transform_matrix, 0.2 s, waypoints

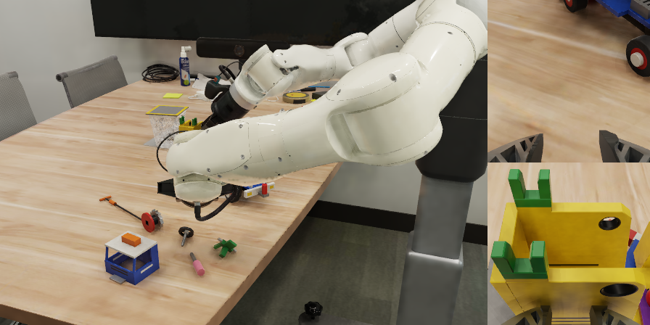R 554 12 126, 71 0 -71, 0 -100 0, 17. L 460 243 83, 36 -71 -60, -90 -44 -3, 31. Camera 47 1043 529, 33 -86 -38, -93 -36 -1
right matrix: 0.706 0.001 0.708 0.554 0.001 -1.000 0.000 0.012 0.708 0.001 -0.706 0.126; gripper: 0.017
left matrix: 0.244 -0.899 0.365 0.460 -0.553 -0.438 -0.709 0.243 0.797 -0.029 -0.603 0.083; gripper: 0.031

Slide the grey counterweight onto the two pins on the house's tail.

right matrix: 0.701 -0.120 0.703 0.563 -0.084 -0.993 -0.087 0.018 0.709 0.002 -0.706 0.126; gripper: 0.016
left matrix: 0.275 -0.862 0.426 0.427 -0.506 -0.507 -0.698 0.297 0.818 -0.024 -0.575 0.068; gripper: 0.030
